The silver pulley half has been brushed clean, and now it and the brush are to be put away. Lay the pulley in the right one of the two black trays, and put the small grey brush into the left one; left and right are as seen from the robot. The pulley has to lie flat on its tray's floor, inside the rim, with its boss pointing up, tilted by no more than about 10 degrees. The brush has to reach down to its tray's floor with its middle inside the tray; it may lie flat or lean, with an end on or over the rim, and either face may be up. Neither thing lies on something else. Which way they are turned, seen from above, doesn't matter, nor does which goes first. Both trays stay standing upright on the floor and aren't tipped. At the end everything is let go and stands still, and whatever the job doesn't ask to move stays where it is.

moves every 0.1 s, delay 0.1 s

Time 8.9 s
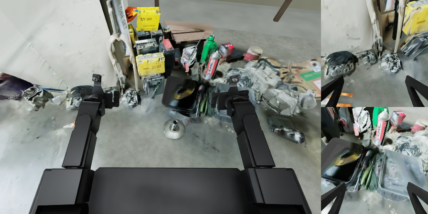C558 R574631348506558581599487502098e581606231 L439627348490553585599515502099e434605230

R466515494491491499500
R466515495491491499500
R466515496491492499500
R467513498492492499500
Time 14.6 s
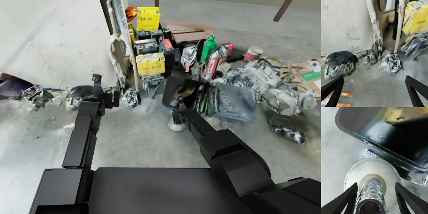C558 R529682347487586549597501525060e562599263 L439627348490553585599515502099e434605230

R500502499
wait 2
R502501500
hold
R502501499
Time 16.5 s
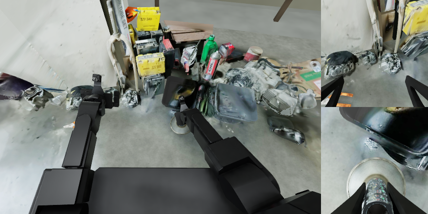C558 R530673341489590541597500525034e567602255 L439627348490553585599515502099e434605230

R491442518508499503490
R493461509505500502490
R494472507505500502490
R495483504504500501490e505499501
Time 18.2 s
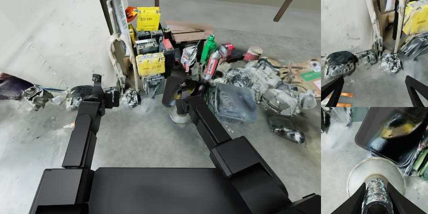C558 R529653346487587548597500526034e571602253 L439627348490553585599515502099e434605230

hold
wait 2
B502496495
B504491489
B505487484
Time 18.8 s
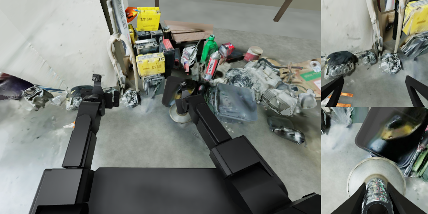C558 R529653346487587548597500526034e571602253 L439627348490553585599515502099e435605231

B506483482
B507482479
B507482479
B507482479
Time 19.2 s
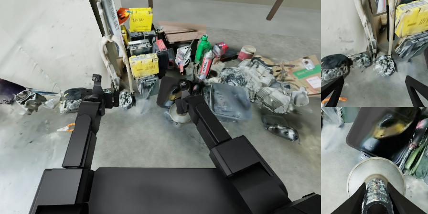C558 R529653346487587548597500526034e570602254 L439627348490553585599515502099e434605230

B507482480
B507482480
B507482480
B507482480
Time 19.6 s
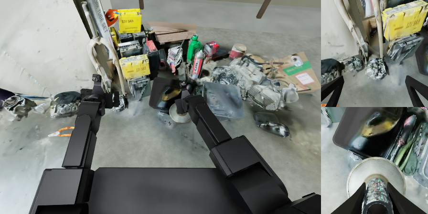C558 R529653346487587548597500526034e570602253 L439627348490553585599515502099e434605230

B507481480
B507481480
B507481480
B507482480
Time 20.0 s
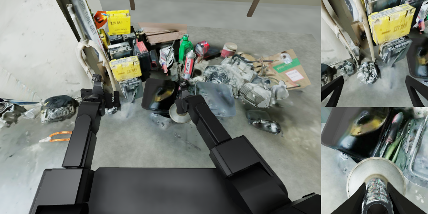C558 R529653346487587548597500526034e570602254 L439627348490553585599515502099e434605230

B507482480
B506482480
B506482480
B506482480
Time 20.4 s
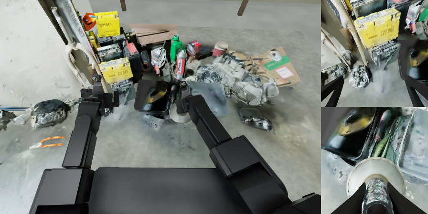C558 R529653346487587548597500526034e570602254 L439627348490553585599515502099e434605230

B507482480
B507482480
B507482480
B507482480
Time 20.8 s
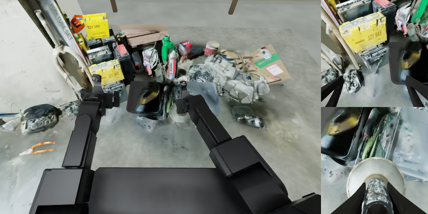C558 R529653346487587548597500526034e570602253 L439627348490553585599515502099e434605230

B507482480
B507482480
B507481480
B507481480
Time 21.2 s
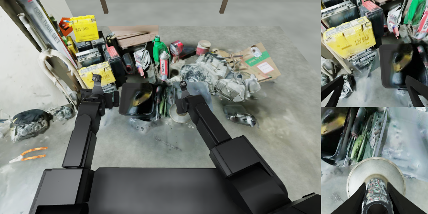C558 R529653346487587548597500526034e570602254 L439627348490553585599515502099e434605230

B507481480
B507482480
B507482480
B507482480
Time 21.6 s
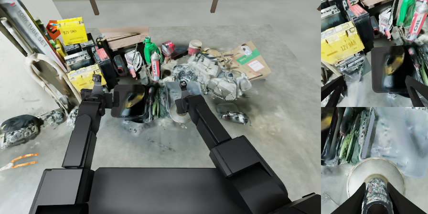C558 R529653346487587548597500526034e570602254 L439627348490553585599515502099e434605230

B507482480
B505487486
B504491492
B502495496
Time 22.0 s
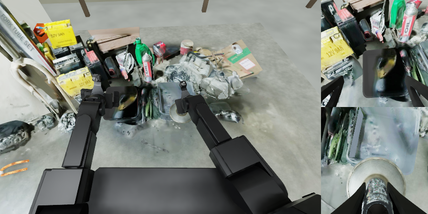C558 R529653346487587548597500526034e570602254 L439627348490553585599515502099e434605230

hold
hold
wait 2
R508500497 L505504496498504502500
R516500493500501500490 L510508492497509503500
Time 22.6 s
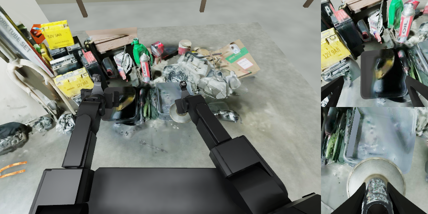C558 R529653346487587548597500526034e571602253 L439627348491553584599515501099e434605230

R527499487 L513512487495513505493
R535501483499503499490 L515515482493516507493
R540502482499504499490 L519518478493517507492
R537501482 L520515479494517507500
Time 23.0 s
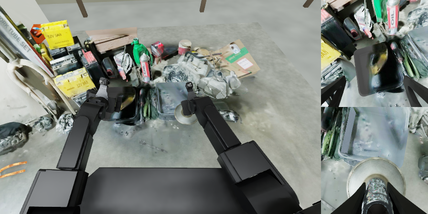C558 R537652342488587549597500525034e577603249 L445632345502559581596521482092e429603230

R535499483500502500490 L521512481494518507494
R536496485 L521511482494518507500
R537496484501503500490 L520511481494517506494
R538498483 L521511481494517506500
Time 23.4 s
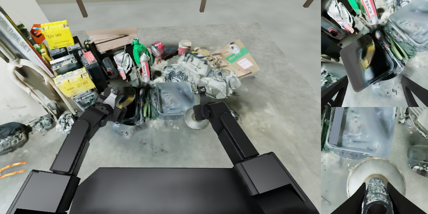C558 R550651336489587549597500523034e585603241 L453639338516568572586527456085e422601229

R524500488 L521511482495518507494
R512501494 L520511484495518507500
R503499499 L519512484494518507494
L518512486494517507500
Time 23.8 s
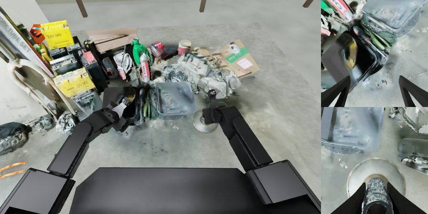C558 R558651333490587549598499521034e590602236 L463645328527576559569527433077e417598231

L516512489495517508494
R501502498 L515516487494517508500
R500502498 L513520485493516508494
R500502498 L511522485493516509500
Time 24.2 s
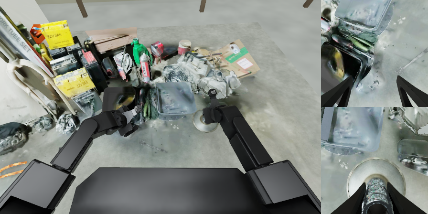C558 R558651333490586549598499521034e590602236 L472649322534582545547527416070e415596236

L512522485492516509494
L512522486492516508500
L513521487493516508494
L514522486493516508500
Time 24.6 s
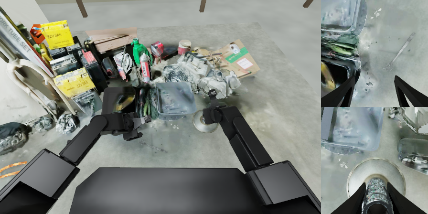C558 R558651332490587549598499521034e590602236 L478655315534590529522522405063e416595244

L519522486492516507494
L520522486492516507500
L518523488493516507494
L516524486492517507500
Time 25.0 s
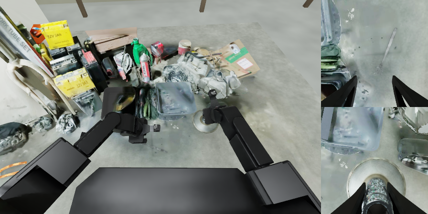C558 R558651332490587549598499521034e590602236 L486662309530595512497514401055e421594253

L513527487492517508494
L511526490493515508500
L506519494495509505500
L500518498497504503500
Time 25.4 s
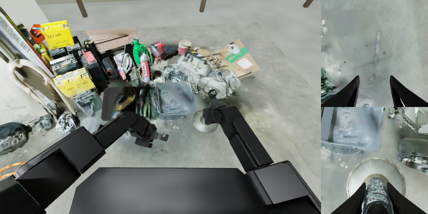C558 R558651332490587549598499521034e590602236 L492670304524597498473504404049e428592263

L495520499498502503500
L495519500498501504500
L499515500498501503500
L500512501
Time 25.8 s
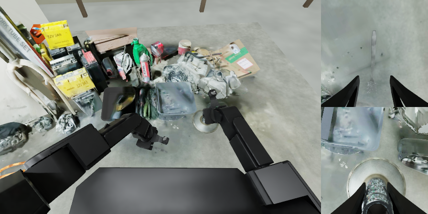C558 R558651332490587549598499521034e590602236 L492676303521598494469501405049e431592267

L497511502
L496511501499501502500
L497512500
L499511501
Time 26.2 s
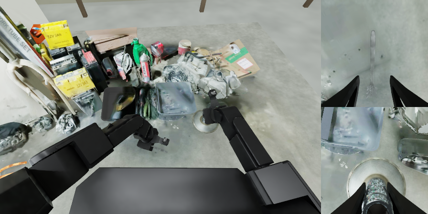C558 R558651332490587549598499521034e590602236 L492679303521598493468500405049e433591268

L498508501499501502500
L497505501
L497502503
L498502503
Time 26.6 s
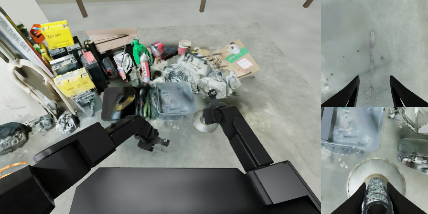C558 R558651332490587549598499521034e590602236 L493681303520598493467500405049e435591270

L498502502
L498502502
hold
hold
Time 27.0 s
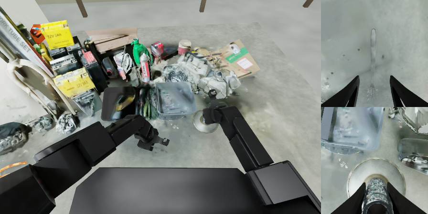C558 R558651332490587549598499521034e590602236 L492682303520598493467500405049e435591270

hold
hold
L500503501
L500506501
L500506501
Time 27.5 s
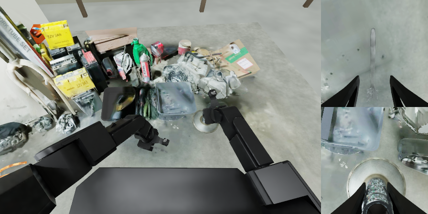C558 R558651332490587549598499521034e590602236 L492682303520598492467499406049e436591270

L499507501
L498507502
L498506501
L498506501
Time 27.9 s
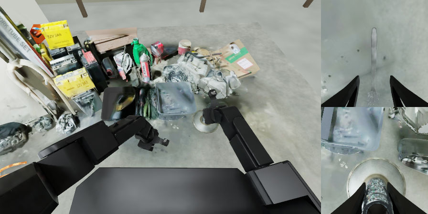C558 R558651332490587549598499521034e590602236 L492685304520598492467499406049e438591272

L499508501500501500500
L499507501
L498506501
L498507501
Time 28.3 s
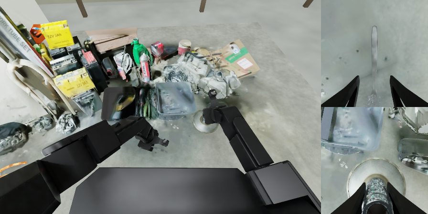C558 R558651332490587549598499521034e590602236 L492687304520598492466499406049e440590273

L498507500
L499507500
L499507501
L499506500
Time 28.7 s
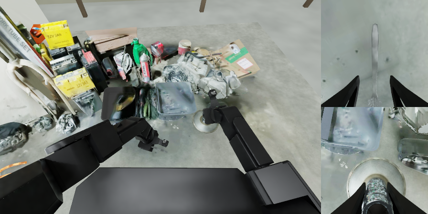C558 R558651332490587549598499521034e590602236 L492689305520598492466499406049e441590274

L498506499
L499508499
L499507499
L499505500
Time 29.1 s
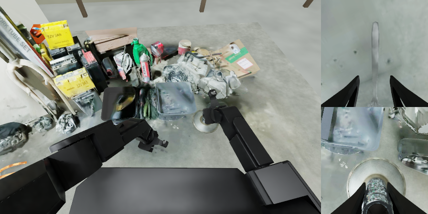C558 R558651332490587549598499521034e590602236 L492692304520598492466499406049e444590275

L499505501
L498505501
L499505500
L500500500
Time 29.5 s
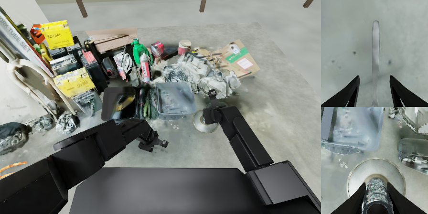C558 R558651332490587549598499521034e590602236 L492693305520598492466499406048e445590275

L500500500
L500499500
hold
hold
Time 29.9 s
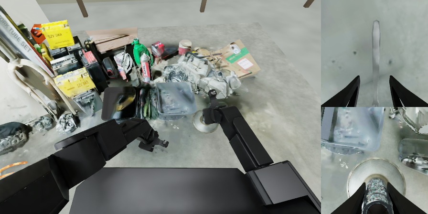C558 R558651332490587549598499521034e590602236 L492693305519598492466499406047e446590276

L501500499500500499474
L501500499500500499474
L500500499500500499464
L500501499500500499479
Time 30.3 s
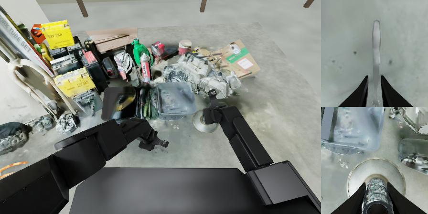C558 R558651332490587549598499521034e590602236 L492693305519598492466499406015e446590276

L499501499500500499492
L498501499500500500492
L499501499500500500492
L499495499
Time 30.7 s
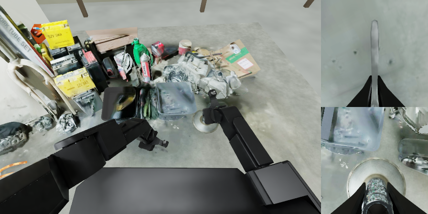C558 R558651332490587549598499521034e590602236 L492693305519598492466499406009e445590276

L499488500
L503474502
L510462502501501497492
L515456501502501495492
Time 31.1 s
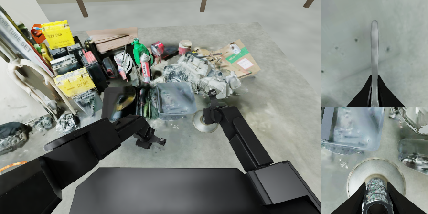C558 R558651332490587549598499521034e590602236 L488687306516598492467497406009e439589275

L515454499502501495492
L514459499501502495492
L513465500502502496492
L511475500502501497492
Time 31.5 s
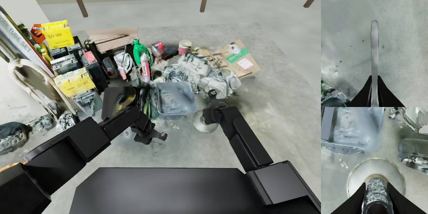C558 R558651332490587549598499521034e590602236 L489671307517598492466498406009e431589270

L509483497501500497492
L506493495
L506497496
L505499497
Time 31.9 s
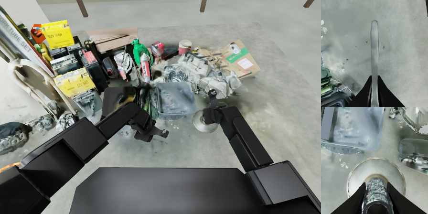C558 R558651332490587549598499521034e590602236 L490665307519598493467499406009e430590268

L505499497
L505499497
L505499497
L504500497
L503500498
L502500499
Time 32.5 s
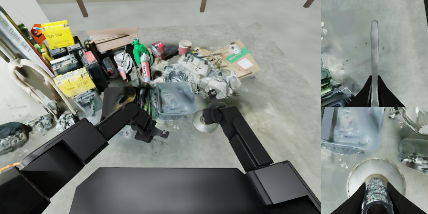C558 R558651332490587549598499521034e590602236 L491665306519598493466500406009e429590268

L502500500
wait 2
B505502500
B510504500
B514506500
B517508500
B519508500
